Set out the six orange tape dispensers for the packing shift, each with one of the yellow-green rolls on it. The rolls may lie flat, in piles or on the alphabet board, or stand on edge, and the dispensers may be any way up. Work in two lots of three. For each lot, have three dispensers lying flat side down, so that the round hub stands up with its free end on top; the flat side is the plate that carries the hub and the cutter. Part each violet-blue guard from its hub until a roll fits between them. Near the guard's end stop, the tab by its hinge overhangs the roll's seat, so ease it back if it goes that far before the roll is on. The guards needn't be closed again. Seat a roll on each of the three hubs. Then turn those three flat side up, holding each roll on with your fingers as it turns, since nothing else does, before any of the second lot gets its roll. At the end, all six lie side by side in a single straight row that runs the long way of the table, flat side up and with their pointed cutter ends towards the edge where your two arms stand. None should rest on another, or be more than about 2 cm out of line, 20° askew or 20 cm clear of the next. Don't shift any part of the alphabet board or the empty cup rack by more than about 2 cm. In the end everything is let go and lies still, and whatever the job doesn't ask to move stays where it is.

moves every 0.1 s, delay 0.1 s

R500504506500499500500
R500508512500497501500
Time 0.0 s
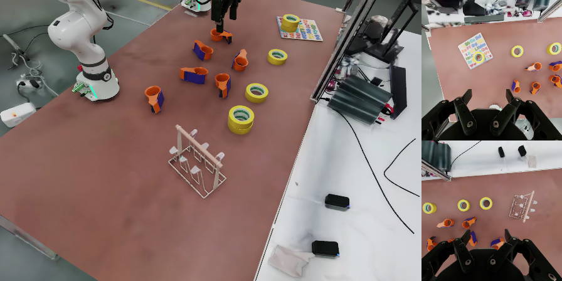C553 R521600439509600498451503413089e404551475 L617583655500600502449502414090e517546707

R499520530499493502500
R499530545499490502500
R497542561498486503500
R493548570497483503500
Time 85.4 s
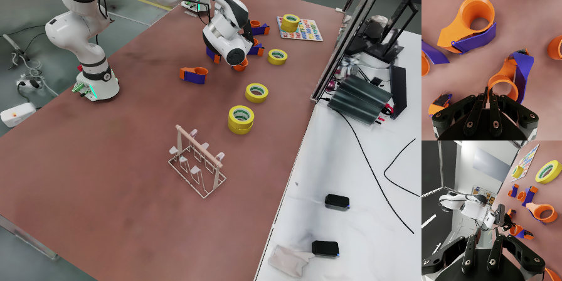C553 R530644530500519598538591483042e430568461 L526704581497600500423497436007e511561669

L508496501500499496493
L508496502501499496493
L508496502501499496493
L508496502501498496493
L507496502501498496493
L507496502501498496493
L507496502501498496493
L507496502501498496493
L508496502501498496493
L506496501500498497493
L503495501
L502496501
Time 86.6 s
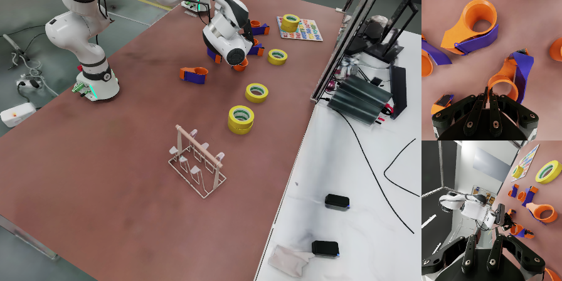C553 R530644530500519598538591483042e430568461 L527704581499600500423499436007e510561668

L503496501
L503496501
L502496501
L502496501
L502496501
L502496501
L502496501
L502496501
L501496501
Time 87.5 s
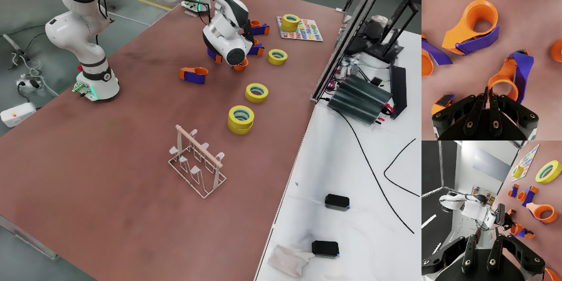C553 R530644530500519598538591483042e430568461 L528704581499600500424500435007e510561668

L500496501
L500497502
L499499502
L499500503
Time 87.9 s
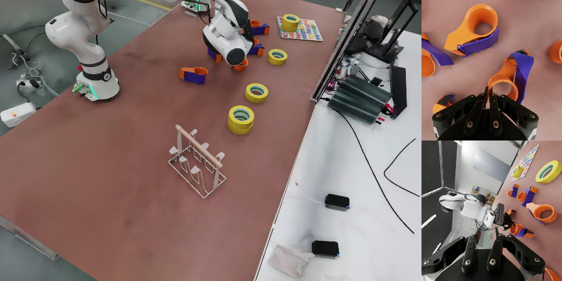C553 R530644530500519598538591483042e430568461 L528703580500600500424500435007e510560669

L499501504
L500501504
R502503498497500499500 L500507504
R504507496494500498500 L500512503501500501493
R514516491486500496500 L499517503
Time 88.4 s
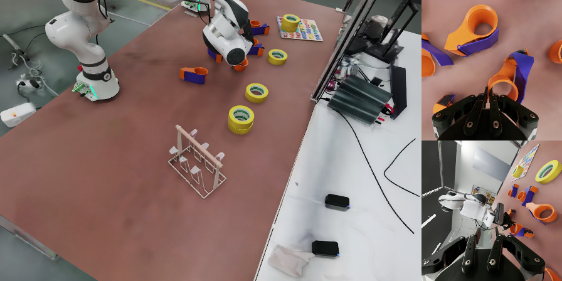C553 R530644530499520598538591482042e430568461 L528703580500600500424500435007e510560669

R523524486479499494500 L499522501500500502493
R533532482471498492500 L499523500
R540537481467497490500 L499523499
R545541480464496490500 L500520499
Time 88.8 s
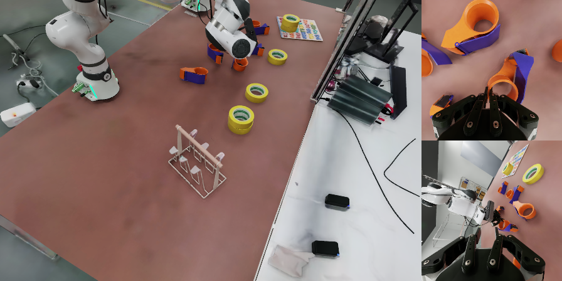C553 R534653524498541591544582464042e431568463 L528706581500600500424500435007e510561668

R546543480464495490500 L500517498
R548545479464494491500 L500515498
R549548479465493492500 L500514498
R551551479465492493506 L501512497500499502523
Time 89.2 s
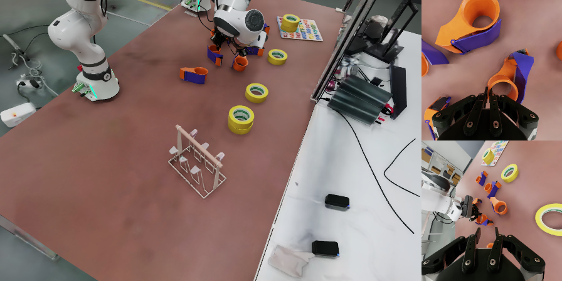C553 R544664516499574567555557439042e435569470 L527709581500600500424500435007e510562666

R552553479465492494506 L501511497500499502523
R552553479465491495508 L501510497500499502523
R552553480465491496500 L500510497500499502511
R549548482468491496500 L500504498
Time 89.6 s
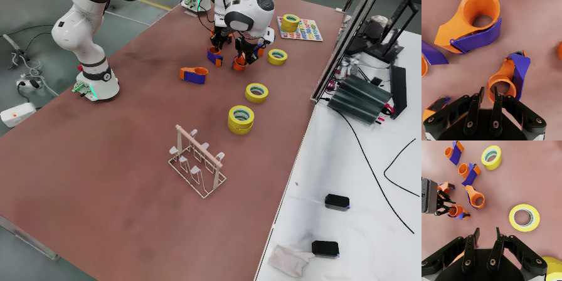C553 R554678507499594534564527428048e443577478 L528709581500600500424500435030e511563666

R545544485471492497500 L500499498
R535541490479494499500 L500488497500498502500
R527538493485496499500 L500477496500496502500
R519532497491498500500 L500476491501484503492
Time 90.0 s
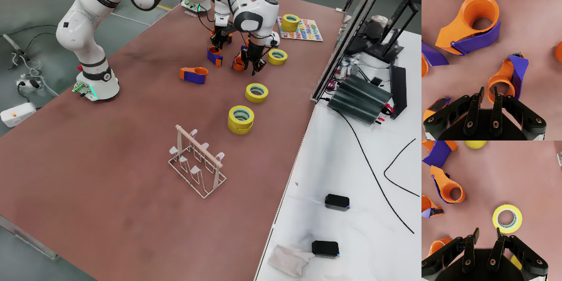C553 R564690502500600507570505429050e451588485 L528708580500600499425499434030e510562666

R513527499495499500500 L500479486502474503492
R510517501 L500489475502458504484
R508510503 L499499466502447504491
R508506504 L497507463502447504484
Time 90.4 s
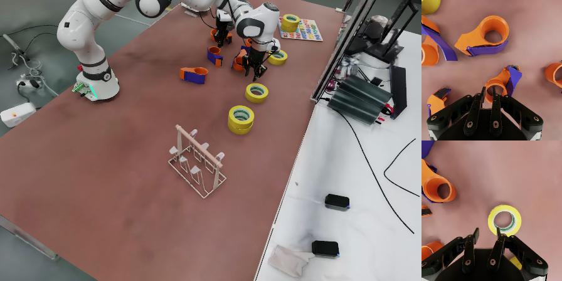C553 R566697501499600503571503430050e454594487 L530699575501600498448499415018e509561668

R507504505 L496514463503451505492
R506505505 L496523471503464505487
R505506505 L498530479503475505494
R505507505 L498531487502486504495
